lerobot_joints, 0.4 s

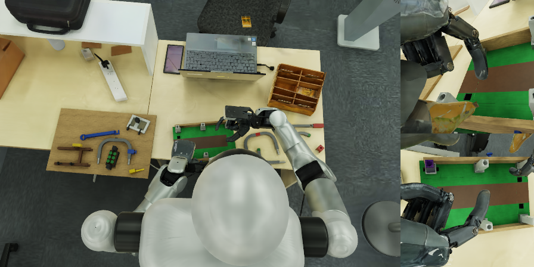R joints -52 -11 42 -63 -16 49 22, 372 -30 192, -65 62 -43, 75 58 -31, 55, tips 24 100 131, 18 160 138, 2 107 74, -19 110 78, -39 109 74. L joints -8 -2 -34 -99 -74 -31 31, 317 85 79, 1 -5 -100, -99 -11 -1, 30, tips 55 -111 115, 58 -147 129, 28 -105 67, 7 -114 72, -12 -119 68. Camera -21 46 1323, 33 1 -94, 3 -100 0
{"right_j1.pos": -51.7, "right_j2.pos": -10.9, "right_j3.pos": 42.3, "right_j4.pos": -63.0, "right_j5.pos": -16.1, "right_j6.pos": 49.1, "right_j7.pos": 21.9, "right_grip.pos": 60, "right_thumb_x.pos": 24.3, "right_thumb_y.pos": 99.7, "right_thumb_z.pos": 130.6, "right_index_x.pos": 18.4, "right_index_y.pos": 160.3, "right_index_z.pos": 137.6, "right_middle_x.pos": 2.0, "right_middle_y.pos": 107.2, "right_middle_z.pos": 74.1, "right_ring_x.pos": -19.5, "right_ring_y.pos": 110.1, "right_ring_z.pos": 77.6, "right_little_x.pos": -39.5, "right_little_y.pos": 108.7, "right_little_z.pos": 74.3, "left_j1.pos": -7.5, "left_j2.pos": -1.6, "left_j3.pos": -33.8, "left_j4.pos": -99.4, "left_j5.pos": -73.5, "left_j6.pos": -31.3, "left_j7.pos": 30.5, "left_grip.pos": 31, "left_thumb_x.pos": 55.3, "left_thumb_y.pos": -111.1, "left_thumb_z.pos": 115.1, "left_index_x.pos": 58.2, "left_index_y.pos": -147.4, "left_index_z.pos": 129.0, "left_middle_x.pos": 28.3, "left_middle_y.pos": -104.9, "left_middle_z.pos": 67.4, "left_ring_x.pos": 7.2, "left_ring_y.pos": -114.0, "left_ring_z.pos": 71.8, "left_little_x.pos": -12.5, "left_little_y.pos": -119.2, "left_little_z.pos": 67.9}

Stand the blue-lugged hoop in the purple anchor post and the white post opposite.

{"right_j1.pos": -51.7, "right_j2.pos": -10.9, "right_j3.pos": 42.3, "right_j4.pos": -63.0, "right_j5.pos": -16.1, "right_j6.pos": 49.1, "right_j7.pos": 21.8, "right_grip.pos": 65, "right_thumb_x.pos": 24.5, "right_thumb_y.pos": 100.3, "right_thumb_z.pos": 130.3, "right_index_x.pos": 18.4, "right_index_y.pos": 160.0, "right_index_z.pos": 137.6, "right_middle_x.pos": 2.0, "right_middle_y.pos": 107.2, "right_middle_z.pos": 74.1, "right_ring_x.pos": -19.5, "right_ring_y.pos": 110.1, "right_ring_z.pos": 77.6, "right_little_x.pos": -39.5, "right_little_y.pos": 108.7, "right_little_z.pos": 74.3, "left_j1.pos": -10.4, "left_j2.pos": 13.6, "left_j3.pos": -25.5, "left_j4.pos": -109.2, "left_j5.pos": -69.7, "left_j6.pos": -43.3, "left_j7.pos": 21.4, "left_grip.pos": 29, "left_thumb_x.pos": 55.3, "left_thumb_y.pos": -111.1, "left_thumb_z.pos": 115.1, "left_index_x.pos": 58.2, "left_index_y.pos": -147.4, "left_index_z.pos": 129.0, "left_middle_x.pos": 28.3, "left_middle_y.pos": -104.9, "left_middle_z.pos": 67.4, "left_ring_x.pos": 7.2, "left_ring_y.pos": -114.0, "left_ring_z.pos": 71.8, "left_little_x.pos": -12.5, "left_little_y.pos": -119.2, "left_little_z.pos": 67.9}
